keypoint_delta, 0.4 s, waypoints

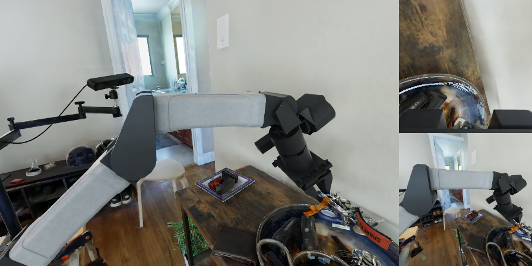R 253 294 365, 46 85 25, 86 -50 12, 15. Camera 410, -2 31 95, 100 8 0

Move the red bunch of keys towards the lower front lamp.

R502521505508494503482509502
